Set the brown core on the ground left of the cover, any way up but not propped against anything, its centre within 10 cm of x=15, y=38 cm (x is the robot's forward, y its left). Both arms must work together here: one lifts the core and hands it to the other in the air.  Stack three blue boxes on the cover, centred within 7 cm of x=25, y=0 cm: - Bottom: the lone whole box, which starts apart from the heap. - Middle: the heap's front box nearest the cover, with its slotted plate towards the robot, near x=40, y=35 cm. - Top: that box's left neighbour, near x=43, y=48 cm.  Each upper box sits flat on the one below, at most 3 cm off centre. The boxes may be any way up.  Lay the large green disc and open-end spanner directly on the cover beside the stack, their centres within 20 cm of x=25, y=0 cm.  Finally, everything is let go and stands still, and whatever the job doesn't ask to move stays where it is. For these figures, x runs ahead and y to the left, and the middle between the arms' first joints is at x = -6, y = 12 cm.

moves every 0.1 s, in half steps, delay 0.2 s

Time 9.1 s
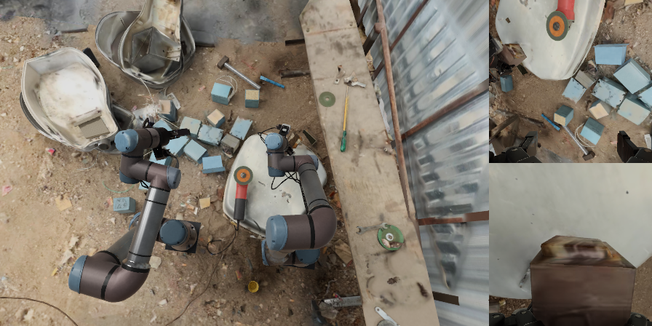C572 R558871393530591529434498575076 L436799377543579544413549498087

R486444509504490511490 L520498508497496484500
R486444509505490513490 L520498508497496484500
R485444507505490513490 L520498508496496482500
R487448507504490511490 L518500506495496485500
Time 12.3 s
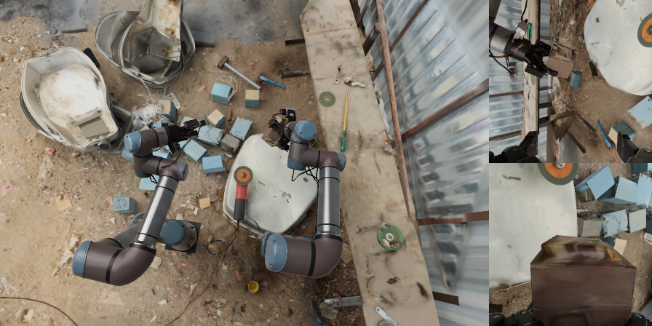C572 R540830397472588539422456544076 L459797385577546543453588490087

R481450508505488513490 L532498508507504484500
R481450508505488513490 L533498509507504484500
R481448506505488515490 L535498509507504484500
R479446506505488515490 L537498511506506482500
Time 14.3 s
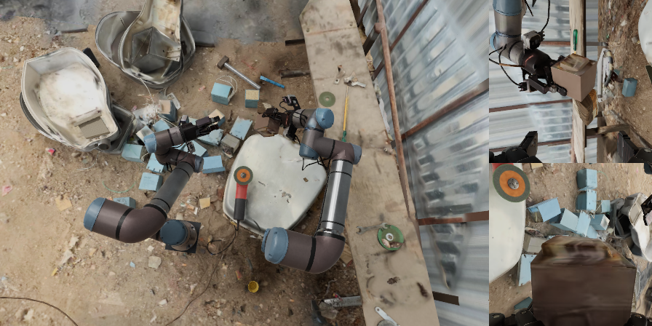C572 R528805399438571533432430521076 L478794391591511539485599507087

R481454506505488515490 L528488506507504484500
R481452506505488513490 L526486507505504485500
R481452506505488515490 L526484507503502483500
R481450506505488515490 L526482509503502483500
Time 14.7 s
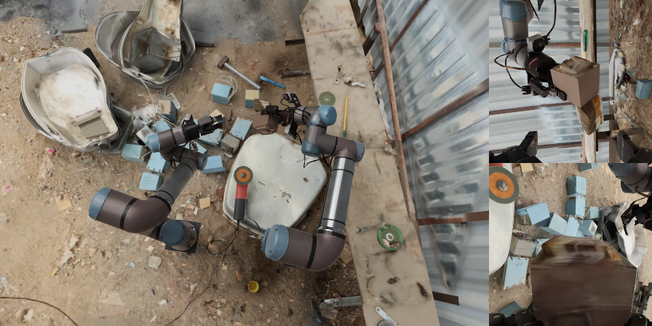C572 R526799399431566531436425516076 L482792391593503537493599510087

R479448506505488515490 L528482508500502482500
R479446506506488517490 L528480508500502482500
R479446506506486517490 L528480508500502480500
R483452506505488515490 L524482507501502484500
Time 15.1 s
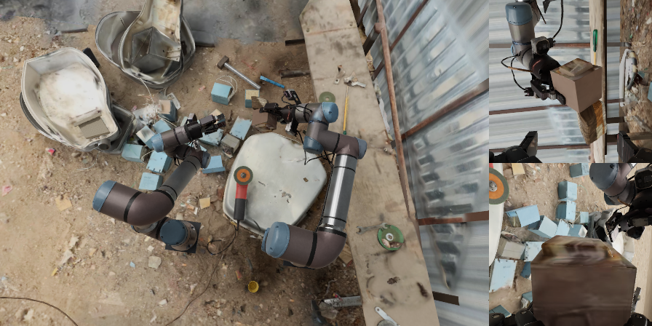C572 R523794400425561528440421511076 L485790392593495536501599511087

R483452506505488515490 L524482505500502482500
R481452506505488515490 L524480505500502482500
R481450506505488515490 L524478505498502482500
R479448506505488515490 L524476507498502480500
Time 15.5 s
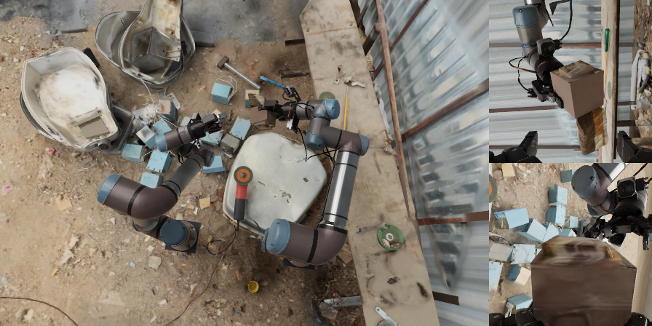C572 R521789400421556525444417508076 L488788393593489536507599511087

R479448506505488515490 L524474507498502482500
R481450506505488515490 L522476506498502482500
R481454506505488515490 L522476506498500482500
R485464505504492511490 L515482505499500488500
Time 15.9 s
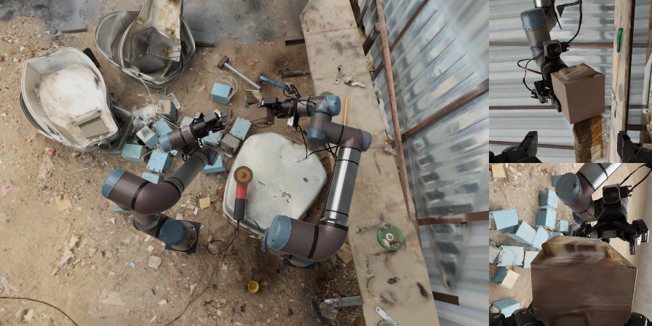C572 R519784401417551522449414504076 L491786394592482535515598510087

R473438506506484521490 L528464506499502476500
R461410508509476531490 L539444508498502464500
R465418507508478527490 L534450507497502468500
R473434508506484521490 L528460506499502474500
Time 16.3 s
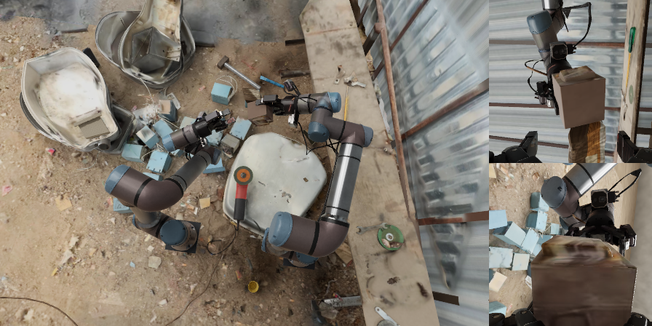C572 R517779401413545518454411500076 L493783394590476535522597510087

R485458505505492513490 L517476503499502484500
R493476504504496507490 L509488502498502492500
R496484503 L504494501
R496488503
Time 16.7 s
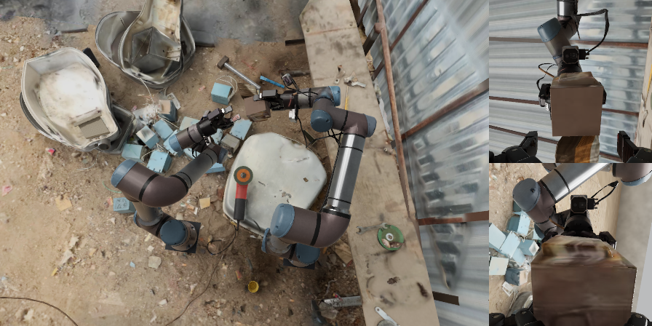C572 R513772402408536512463407495076 L497777395587466534533594509087

R498492502
R498494502
hold
hold
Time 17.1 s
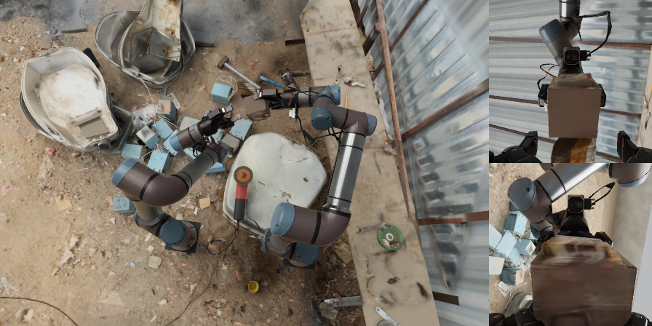C572 R513770402407535512464407494076 L497777395587465534535593508087

hold
hold
hold
L532484516502498500500
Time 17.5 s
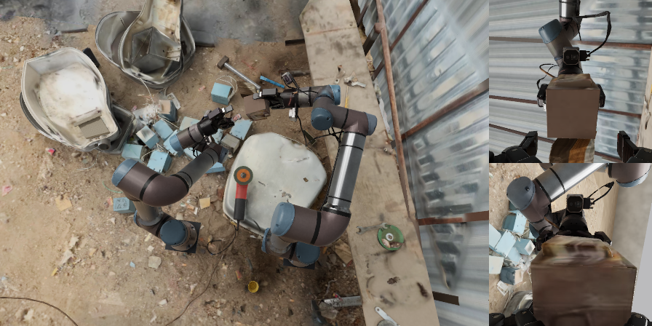C572 R513770402407535512464407493076 L497777395587465534535593508087

R500504498 L595452541504500499500
R500504498 L628436553506500499500
L614444545
L582460532
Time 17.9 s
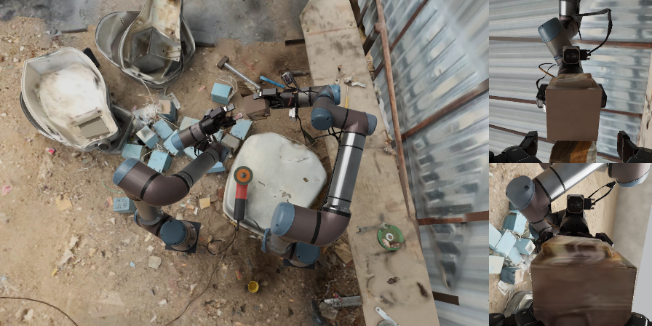C572 R513770402407535512464407493076 L501775397587465534535593509087

L549476518
L524488509
L511494504
hold
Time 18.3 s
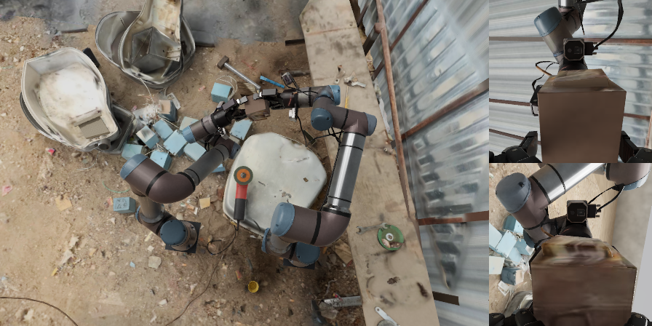C572 R513770402407535512464407494076 L513769402587464533535593510087

L493504497
L489504496
L489506496
L491504496
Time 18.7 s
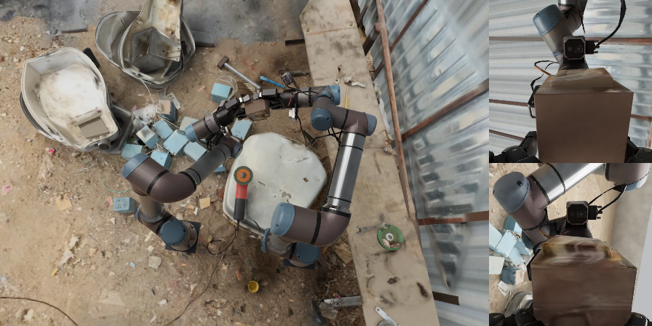C572 R513770402407535512464407493076 L515768402587464533535593511087

L493502497
L497498496
L500498500
hold
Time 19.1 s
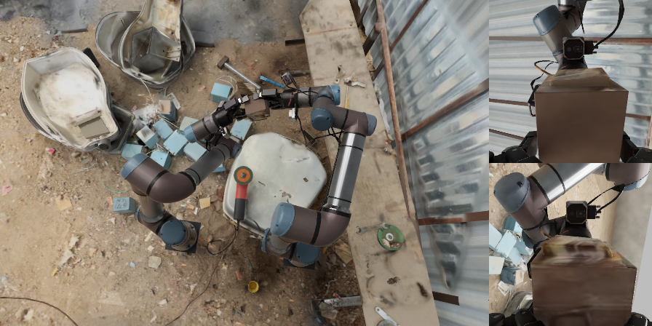C572 R513770402407535512464407494076 L513769402587464533535593510087

hold
L502498502500500500460
L502498502500500500460
L502500502500500500460
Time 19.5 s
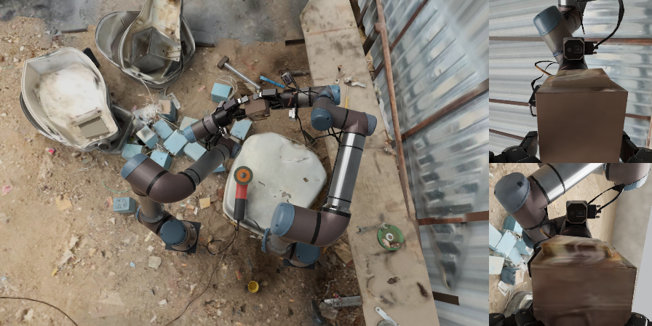C572 R513770402407535512464407493076 L513769402587464533535593510087

hold
L500500500500498500460
L500500500500498500460
L500500500500500500460
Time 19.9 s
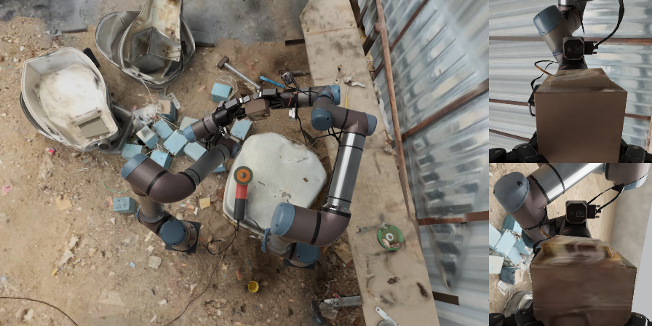C572 R513770402407535512464407493076 L513769402587464533535593510075

L500500498500500500460
hold
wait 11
R500502498498500498514
R500502498498500498512
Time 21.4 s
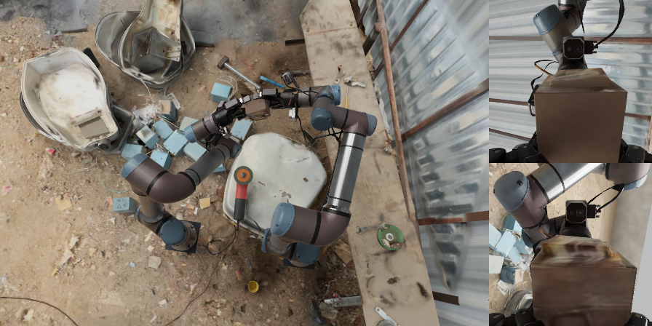C572 R513770402407535512464407493076 L514769402587464534535593511075

R500502498498500498512
R500502498498500500512
R500502498500500500510
R502504500
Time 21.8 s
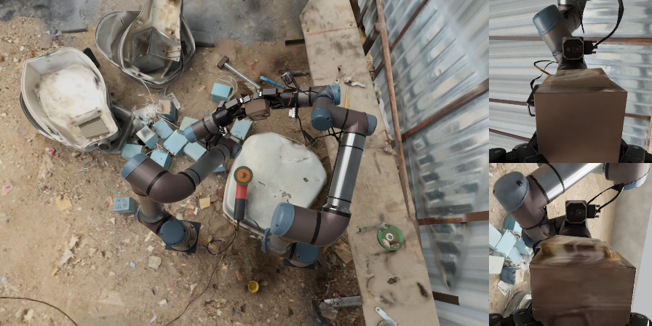C572 R513769402407535512464407494083 L514769402587464533535593510075

R502504500
R502504500
hold
hold
hold
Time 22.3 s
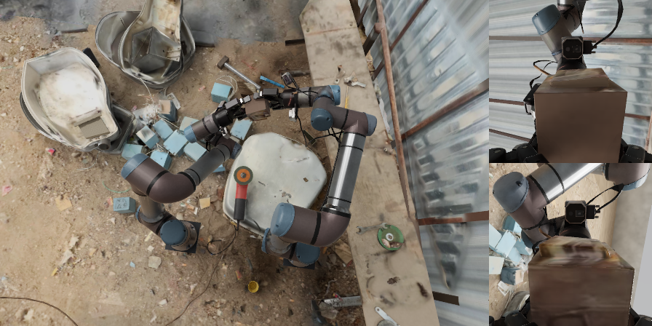C572 R513770402407535512464407494088 L514769402587464533535593510075

hold
R510496500
R522492497
R528488496
R536484496
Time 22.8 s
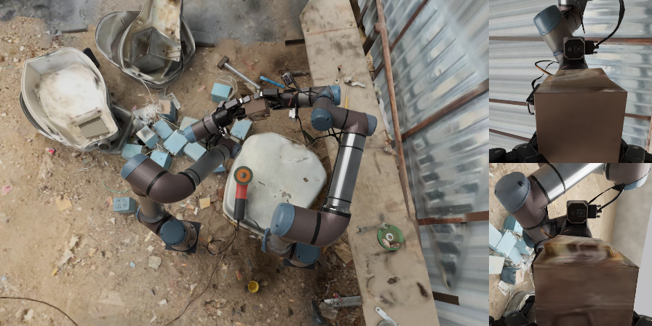C572 R513770402407535512464407494088 L513769402587464533535593511075

R540484496
R542484497
R544484497
R546484496
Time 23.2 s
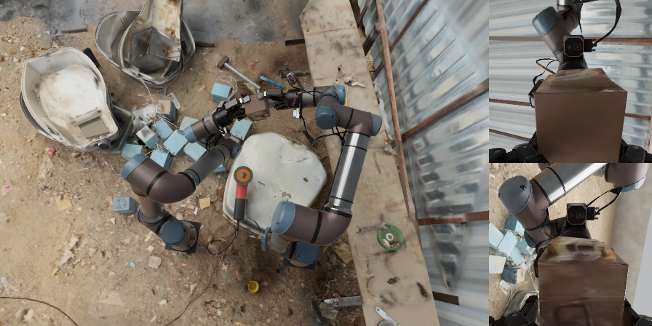C572 R517768401407535512464407493088 L513769402587464533535593511075

R542484495
R542484495
R542482495
R542482495
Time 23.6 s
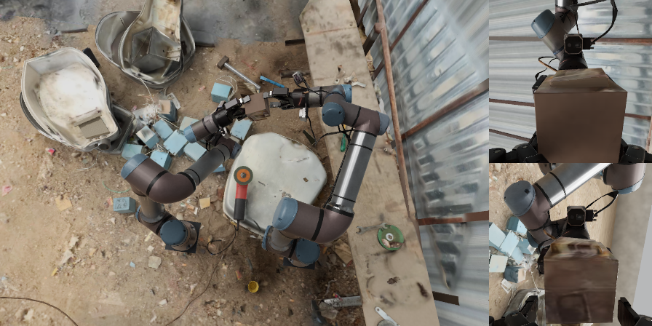C572 R522766400407535512464407493088 L513769402587464533535593511075

R544482495
R544482495
R546482494
R540484496
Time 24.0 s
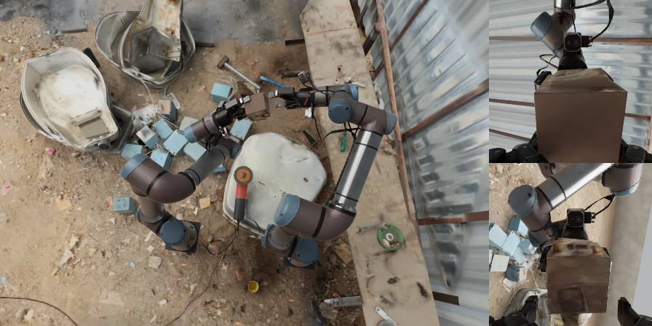C572 R528764400407535512464407493088 L514769402587464533535593510075

R555462488498500500477
R571440479498500500477
R584416470498500500460
R593398464500500500460
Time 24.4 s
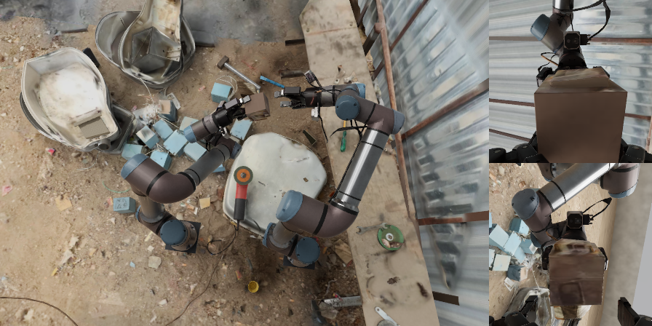C572 R533761399407535512464407494088 L514769402587464533535593510075

R571418471500500500466
R548442478500500500474
R526466486500500500488
R513484493500500500491
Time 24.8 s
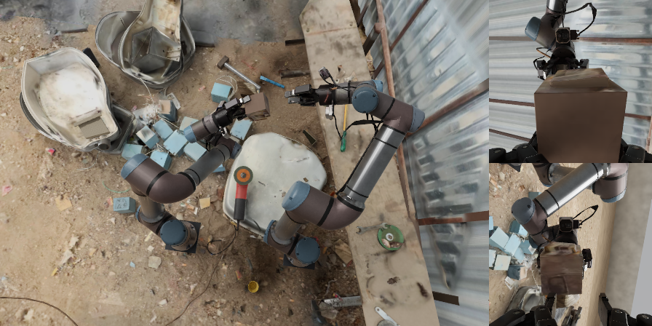C572 R544750395407535512464407494048 L514769402587464533535593510075

R506492499
R502498500
R502500502
hold
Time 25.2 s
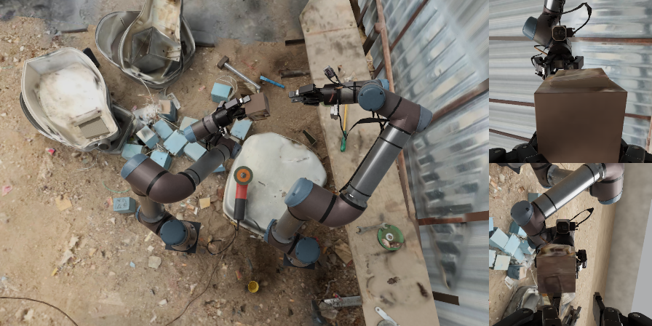C572 R545748394407535512464407494038 L514769402587464533535593510075

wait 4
L500502502498500502490
L501506504493498504490
L504512509485498505490
L505520513475496507490
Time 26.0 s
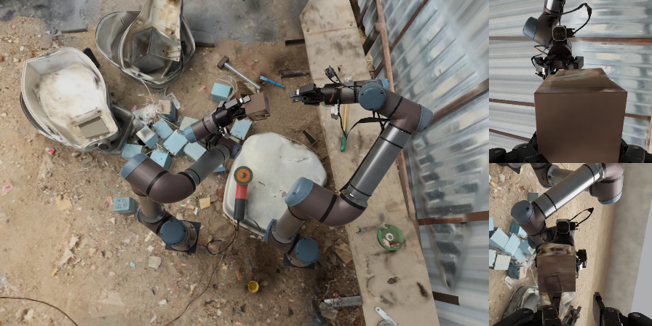C572 R546748394407535512464407494038 L514769402587464534535593510075

L505532515466496511490
L506546519454494514490
L504564520446492517490
L500582520437490521490
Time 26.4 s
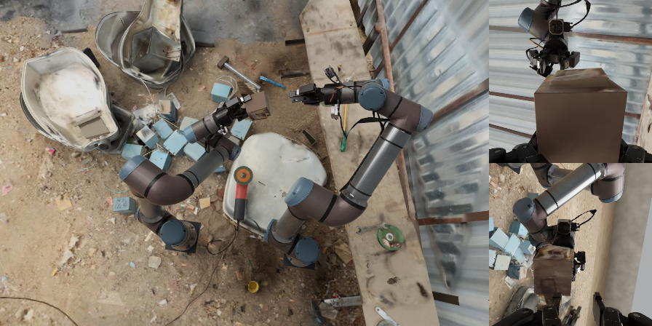C572 R546748394407535512464407494038 L514771404588470538532595502075

L495604515430486525490
L488626509425484530490
L479648498419480533490
L467672487418478538490
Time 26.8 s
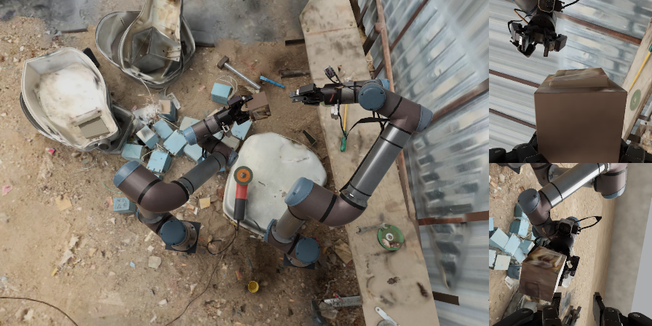C572 R546748394407535512464407494038 L515781407588488547524595479075

L451692471417474542490
L435710454416472546490
L415724438417470550490
L398734421419468554490
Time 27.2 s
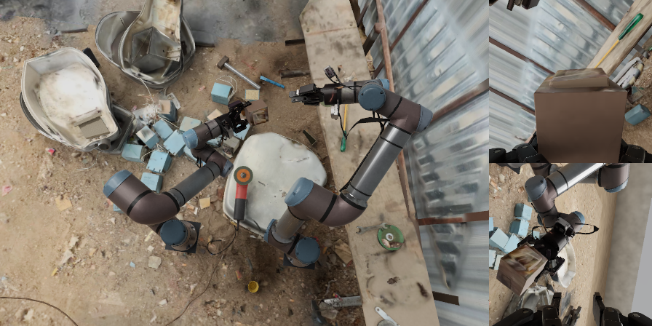C572 R546748394407535512464407494038 L511800406582519553513585449075

L414680432439476541490
L402682421442474545490
L385684408444474546490
L363700392442470553490
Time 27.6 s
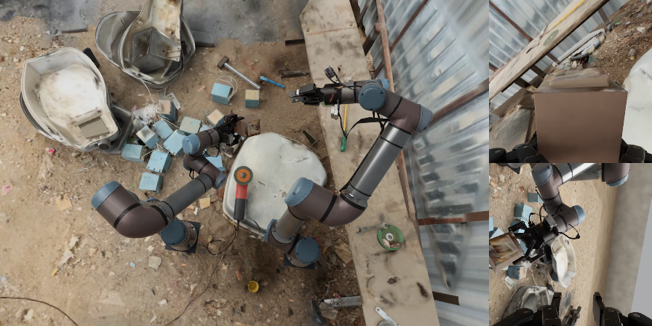C572 R546748394407535512464407494038 L501826398569552551505566425075

L387658409454476544490
L373660400455476548490
L361656392457476550490
L342662380456476554490
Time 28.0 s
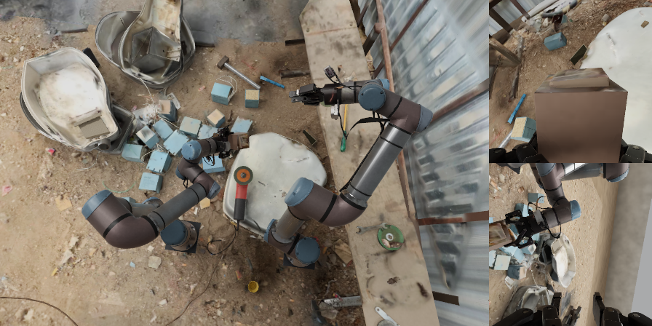C572 R546748394407535512464407494038 L485850386548577542503547412075

L328662371459476558490
L364622400469482545490
L363610402473484545490
L368598405474486542490
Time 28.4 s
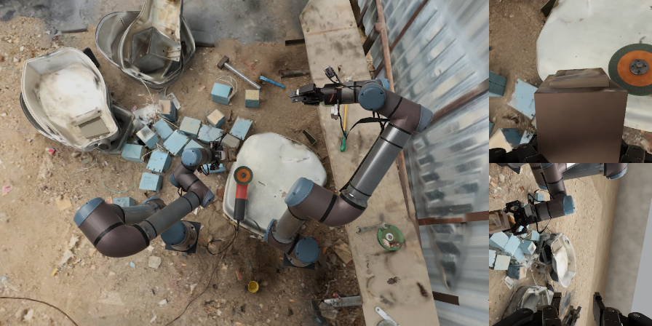C572 R546748394407535512464407494038 L470867374529590532503533406075

L363594404477486544490
L366586408478486541490
L380572417482488539490
L400558433484492532490
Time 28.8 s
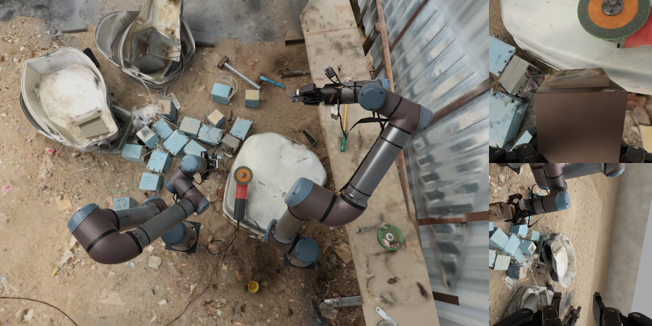C572 R546748394407535512464407494038 L453879363510597523504523403075

L427540452488494523490
L453526469493496516490
L472516481496498509490
L485508489
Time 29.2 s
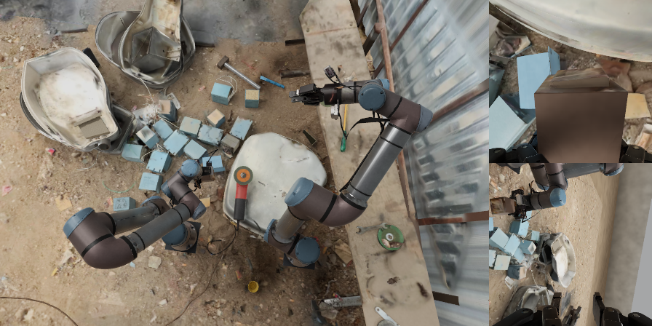C572 R546748394407535512464407494038 L441887354496599517505517402075

L492506493
L495504497
L497502496
hold
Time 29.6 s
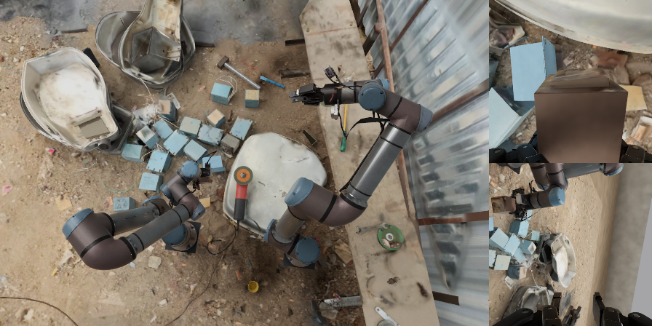C572 R546748394407535512464407494038 L439888353493599515506516401075

hold
L502510500
L508536500495496503490
L516572501491494506490
L522612495486490511490
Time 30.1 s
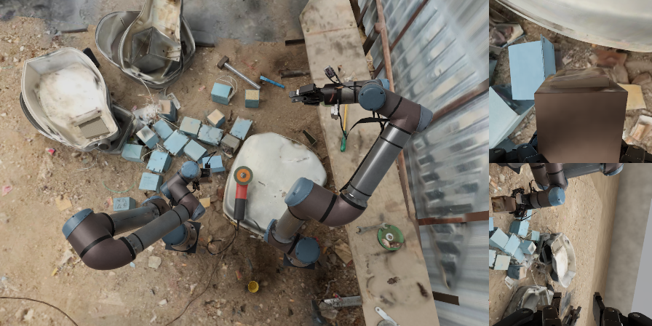C572 R546748394407535512464407494038 L438888352492599515506516401075

L519646486483486516490
L511668475481484518490
L501670465481484518490
L492654461483486518490
